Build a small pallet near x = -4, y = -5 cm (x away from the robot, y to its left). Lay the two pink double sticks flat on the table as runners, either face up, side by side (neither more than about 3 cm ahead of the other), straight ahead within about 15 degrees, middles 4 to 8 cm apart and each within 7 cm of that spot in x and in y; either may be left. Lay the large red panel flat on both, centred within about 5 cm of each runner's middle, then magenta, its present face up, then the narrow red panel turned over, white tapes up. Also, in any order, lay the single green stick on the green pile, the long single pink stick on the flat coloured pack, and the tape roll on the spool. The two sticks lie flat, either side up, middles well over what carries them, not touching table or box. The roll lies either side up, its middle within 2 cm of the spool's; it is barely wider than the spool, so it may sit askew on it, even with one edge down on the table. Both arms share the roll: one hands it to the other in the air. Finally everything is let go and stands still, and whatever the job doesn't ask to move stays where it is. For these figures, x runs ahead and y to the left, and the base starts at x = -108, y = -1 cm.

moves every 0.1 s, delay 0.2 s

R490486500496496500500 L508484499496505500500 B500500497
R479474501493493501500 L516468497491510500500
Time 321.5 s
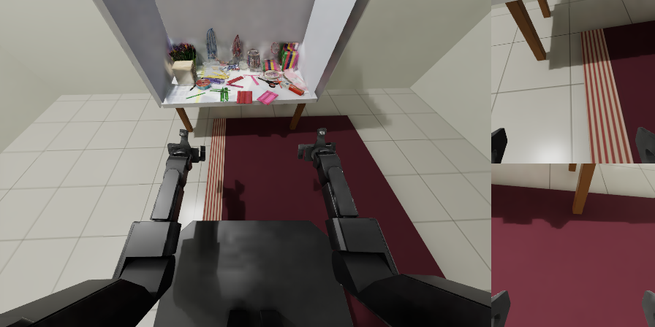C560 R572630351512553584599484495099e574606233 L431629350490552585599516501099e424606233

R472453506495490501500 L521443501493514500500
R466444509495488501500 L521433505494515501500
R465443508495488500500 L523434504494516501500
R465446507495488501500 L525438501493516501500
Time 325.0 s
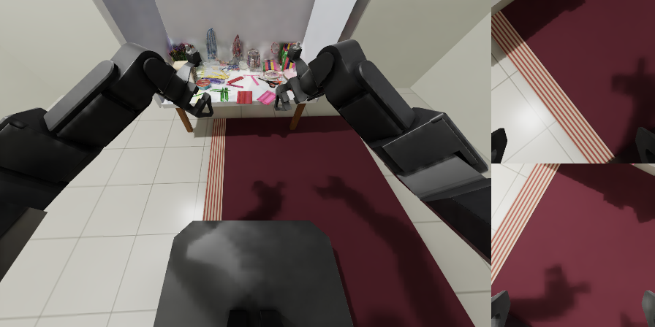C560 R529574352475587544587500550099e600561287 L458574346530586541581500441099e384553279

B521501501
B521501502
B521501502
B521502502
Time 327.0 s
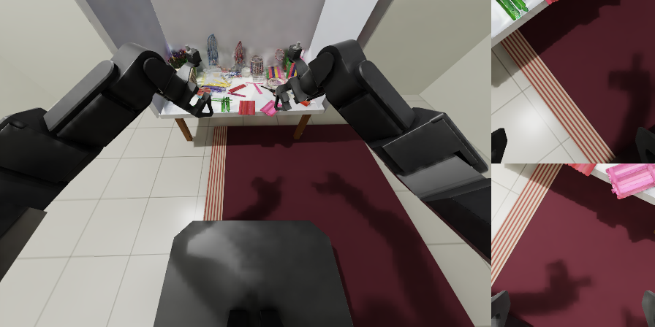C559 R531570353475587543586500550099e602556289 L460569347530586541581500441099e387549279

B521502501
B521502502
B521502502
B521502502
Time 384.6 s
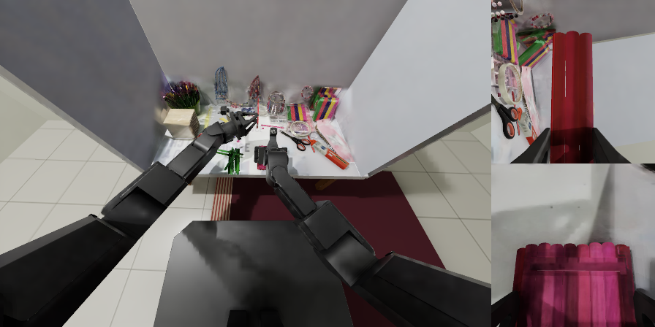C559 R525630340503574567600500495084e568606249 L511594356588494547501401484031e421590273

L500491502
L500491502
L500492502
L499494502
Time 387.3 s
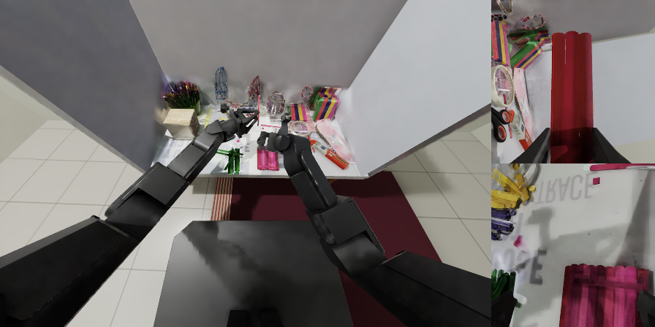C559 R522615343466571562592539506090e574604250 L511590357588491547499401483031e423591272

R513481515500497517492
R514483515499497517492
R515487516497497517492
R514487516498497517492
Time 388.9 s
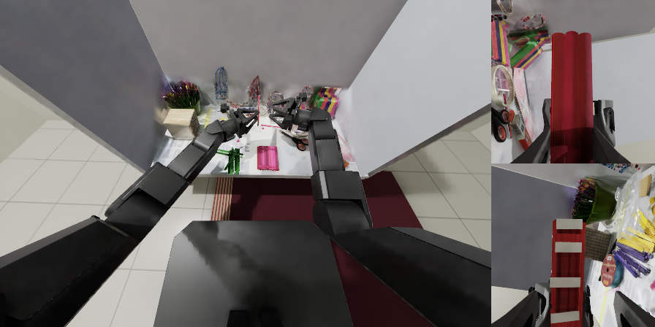C559 R521590361410508543517597519056e570600263 L511590357588491547499401483031e423591272

R494499505499498508500
R494500504498498508500
R495501504498499507500e500497505
R496501504499499506500e503497505
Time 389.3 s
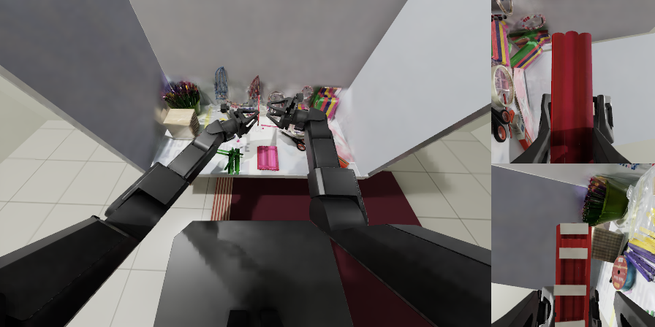C559 R519589362408500540508598519056e568599265 L511590357588491547499401483031e423591272

R497502502
R501503501
R502502500
R502501500
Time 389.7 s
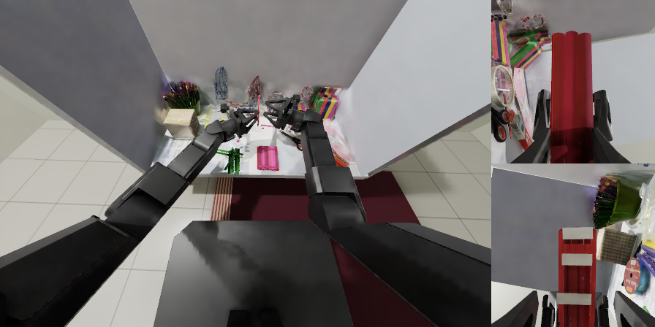C559 R517589363408494539501598518056e567599266 L511590357588491547499401483031e423591272

R502501500
R502501500
R502501500
R502501501
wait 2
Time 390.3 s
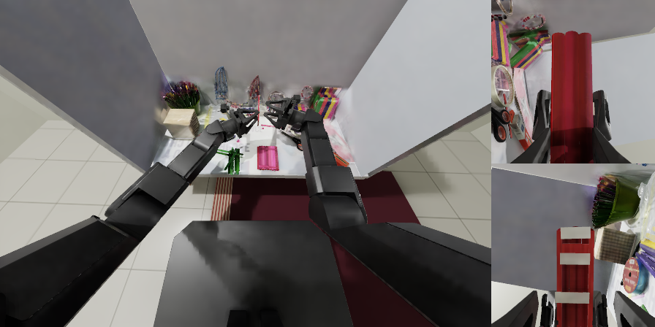C559 R518589363408494539501598518056e567599266 L511590357588491547499401483031e423591272

hold
hold
R494500502
R489500504
R486499505
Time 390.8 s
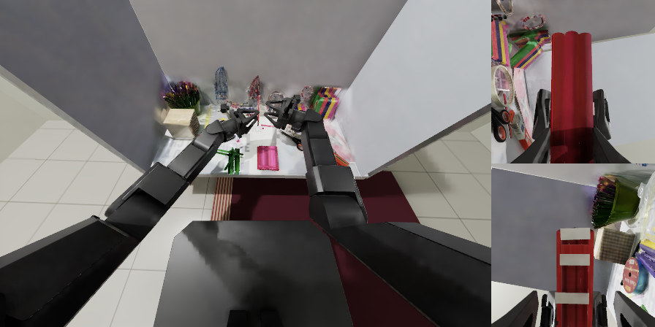C559 R518589364408494539501598518056e567598267 L511590357588491547499401483031e423591272

R486499504
R486499503
R487500502
R488500503
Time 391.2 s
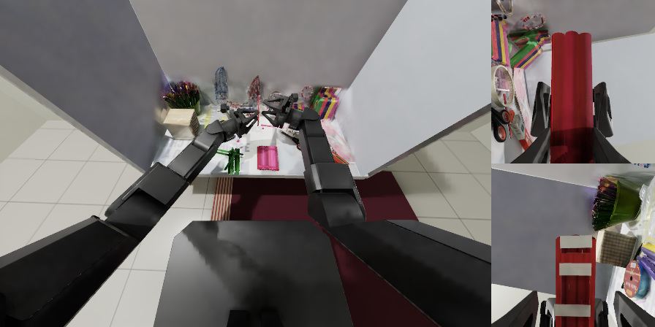C559 R515589365408494539501598518056e566598268 L511590357588491547499401483031e423591272

R487500503e499497505
R489500502e501497504
R493500499500499500495
R500501501500501500495
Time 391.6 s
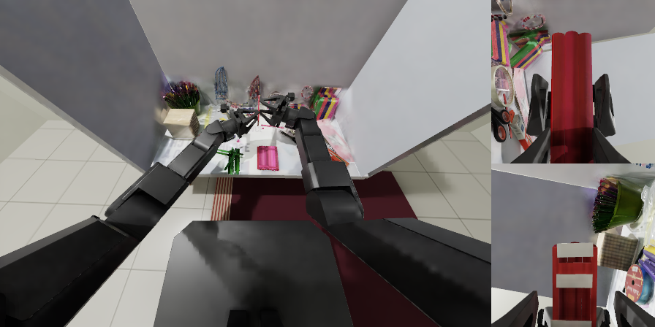C559 R511589367408494539501598518056e565597270 L511590357588491547499401483031e423591272

R501501501500501500492
R501501500499500500492
R501501500499500500492
R501500500500500500492
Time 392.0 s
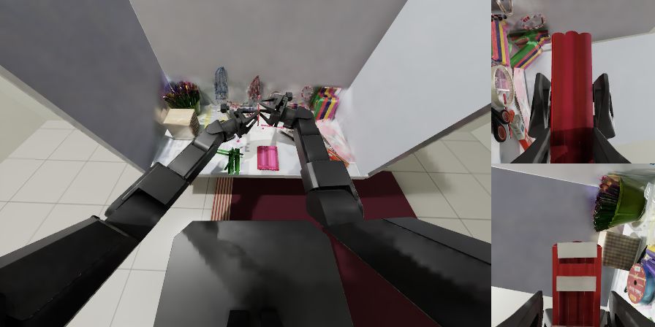C559 R510588367408494539501598518047e565597270 L511590357588491547499401483031e423591272

R500500500500500500492
R500500500500500500492
R500500500500500500492
R500500500500500500492
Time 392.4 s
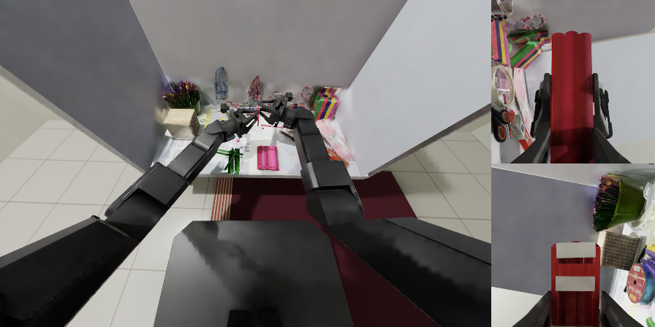C559 R510589367408494539501598518034e565597270 L511590357588491547499401483031e423591272

R500500500500500500492
R500500500500500500495
R500500500500500500495
R500500500500500500506
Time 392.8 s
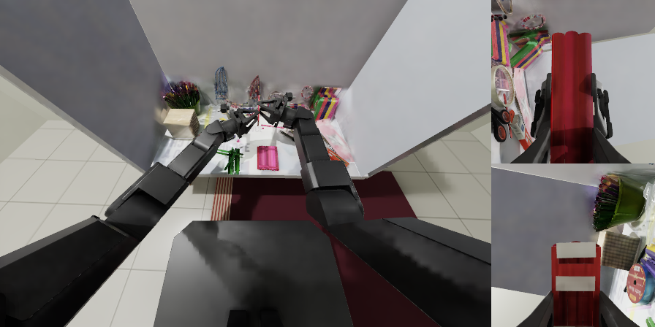C559 R510589367408494539501598518031e565597270 L511590357588491547499401483031e423591272

hold
hold
hold
L500500500500500500523
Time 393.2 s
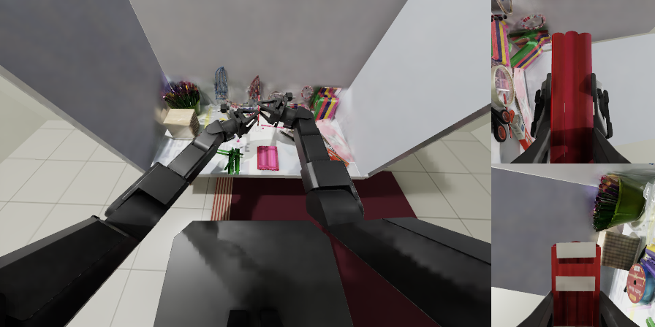C559 R510589367408494539501598518031e565597270 L511590357588491547499401483031e423591272

L500500500500500500523
L500500500500500500515
hold
hold
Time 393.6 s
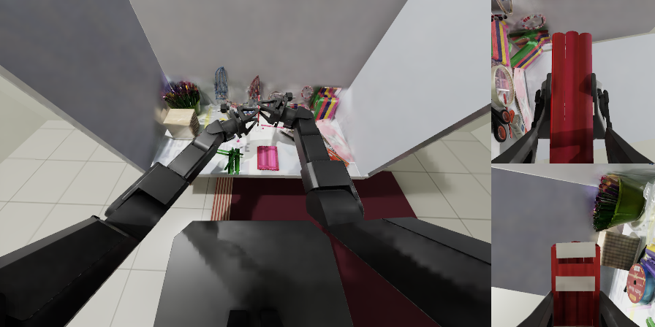C559 R510589367408494539501598518031e565597270 L511590357588491547499401483052e423591272

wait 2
L487500493
L474500487
L476502489
R502504495499501494500 L474498492499503502495e484500486
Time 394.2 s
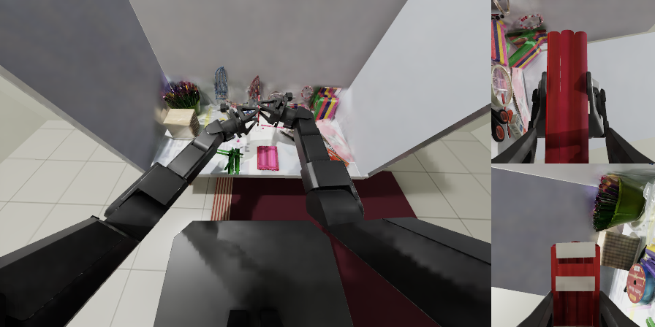C559 R510589367408494539501598518031e566597270 L510589355588490547498402482053e422591271

R504509491498501487500 L474486491499508501495e484497491
R505504487501501487500 L473480493501506499492
R505505485501501486500 L471481497501506502492
R503509482500500483500 L472478499500508502492
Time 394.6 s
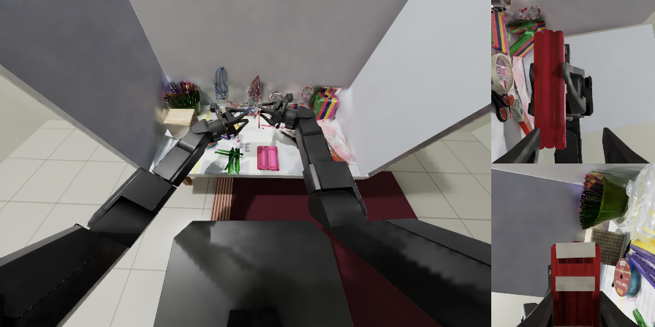C559 R512592366409505540511598514031e568597269 L500587351591491540498401483047e415590267

R501504485501499489500 L481478502502505502494e494496500
R503503486501500488500 L484478504503503501500e501501500
R503509484499501483500 L488480500501505499500
R504510479499500481500 L495490498500504500500
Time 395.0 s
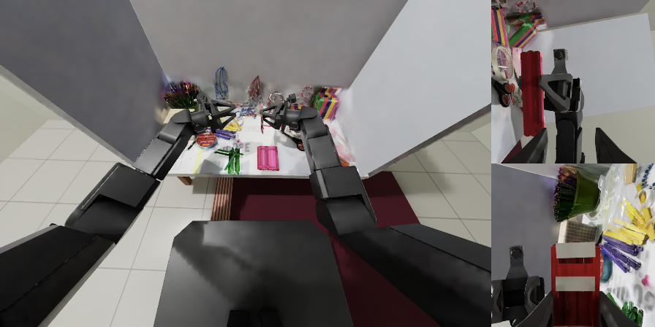C559 R514595362411521541528595513031e572598266 L490581351594495533501401483036e408586267

R504508479500500481500 L498494502e507505499
R503507480500500481500 L498498501e510509496
R503508479499499481500 L500496501
R503509479499499481500 L504502497
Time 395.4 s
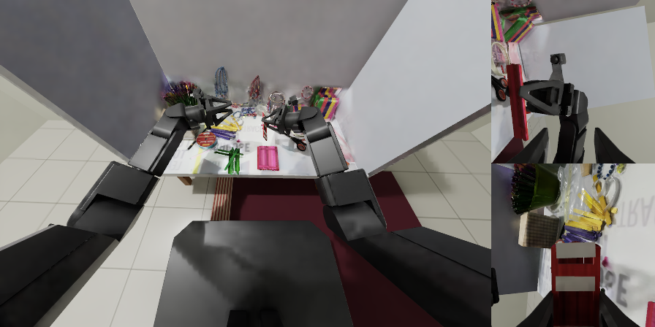C559 R517600357421545543552585507031e577598264 L488577351596496528501401483035e408586267

R503510480499500482500 L502502498
R501511480499500482500 Le509508496
R500513480499499481500 Le510509496
R500514482499499481500 L502499500
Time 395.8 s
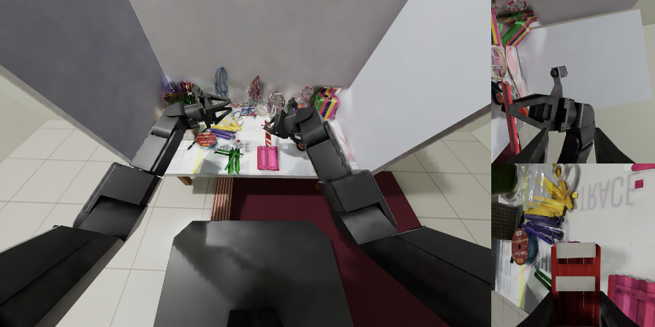C559 R521606350440568542576565501031e582596264 L487576351596495528500402482035e410588266

R501514485499499482500 L501499500
R500513487498499482500
R500512490499499481500e505486519
R499514493499499481500e503484523 Le507506497
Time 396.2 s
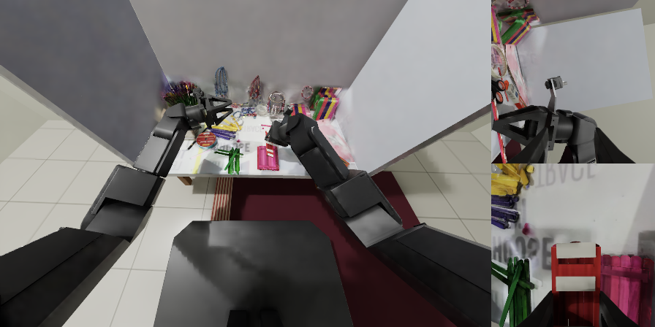C559 R523614344462584539591542497031e584594267 L488577351596494529499402483035e413590265

R502518494498499480500 Le508506497
R501520495497500481500
R499520496497500483500 L501502498
R496514498498499488500e492487520 L499503499
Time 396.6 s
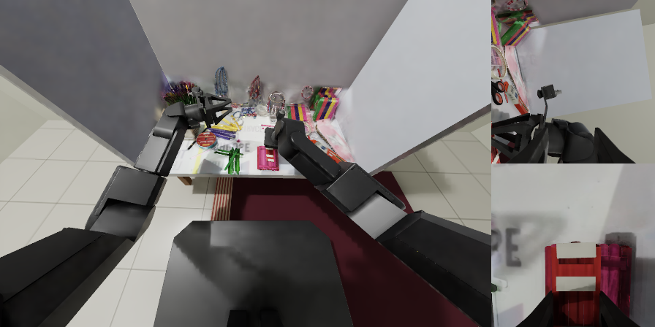C559 R525620341486592537598517495031e584589274 L487576351596494529499402482035e414591265

R493510500500499494500e495489516 L499502499
R495508501500499497500
R498510499
R498510498
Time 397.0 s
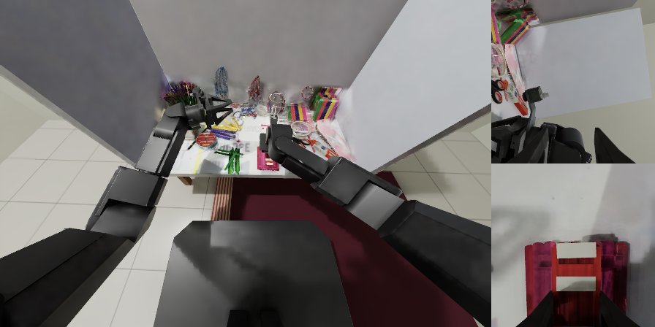C559 R525625341500594535600502494031e582585280 L488576351596494528499402483035e414591265

R496510497499499499500e499496504 Le506504499
R495510496e499495506 Le506504499
R497508498 L502498500
hold
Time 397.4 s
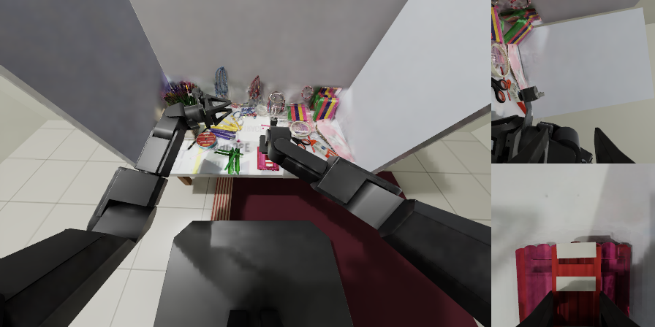C559 R525628341501594534600502493031e582585280 L487577351596495528500402483035e415592264

hold
hold
R498500499
hold
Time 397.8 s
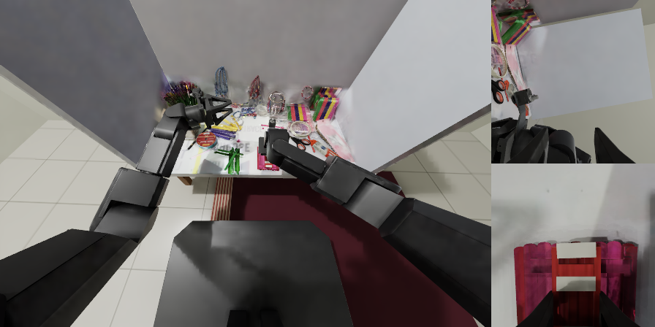C559 R524630340502594534600501494031e582584281 L488577351596494529499402483035e416592264

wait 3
R499499500500500500517
R500499500500500500517
R500499500500500500512
hold
hold
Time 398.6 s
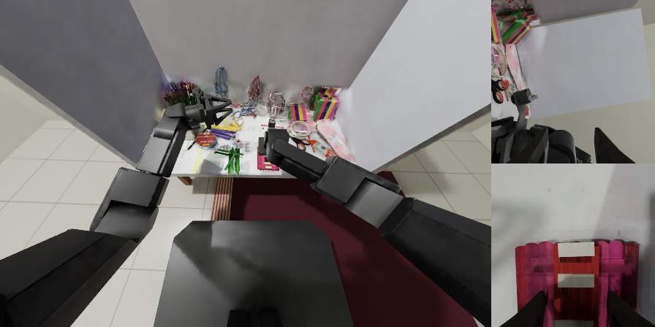C559 R524630340501594534600500494046e582584281 L488576351596494529499402483035e416592264

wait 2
R503482502501500499495
R506464504502500499495
R517462516505499500492
R526474521505499501492
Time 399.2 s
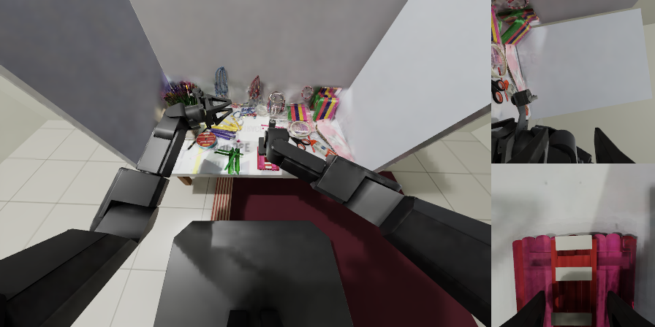C559 R525627339503595532600500493044e583582282 L488576351596494529499402483035e416592264

R534487519502501500492e528480503
R525492512502502500495e520481505
R526491517504501498500
R525497516
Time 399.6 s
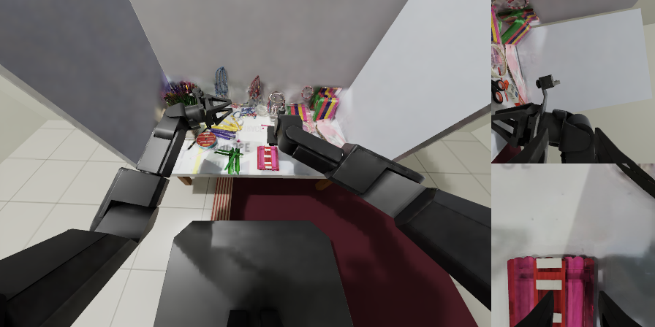C559 R533618346501593536600501494032e590576285 L488576351596494529499402483035e416592264

R532500519501501500500
R532500516502504500500
R533500516501504500500
R530500517501501500500e514492496
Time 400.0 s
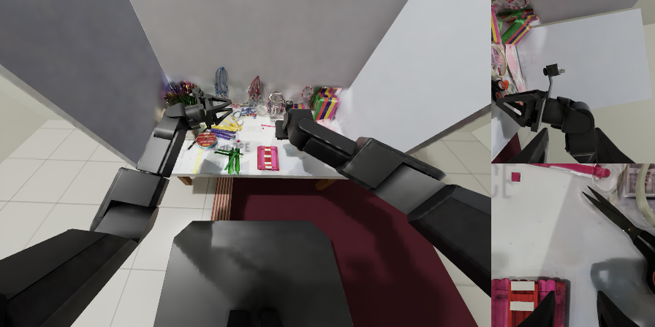C559 R541617352501592540600500497031e596571285 L488576351596494529499402483035e416592264

R538500521502503499500
R534498517501504499500
R531498517501503500500
R530498519502501500500
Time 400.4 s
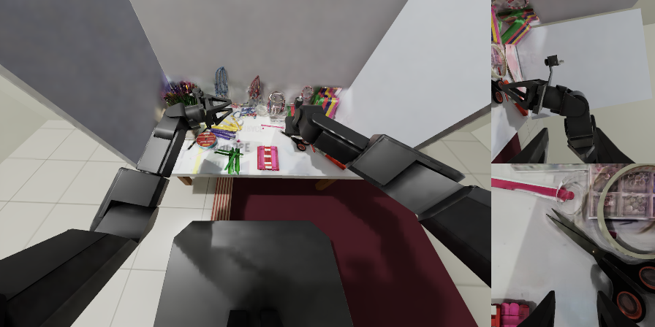C559 R552617358502591541600500497031e601569283 L488576351596494529499402483035e416592264

R540497523502503500500
R535498517501504500500
R533499516502504499500
R528501517
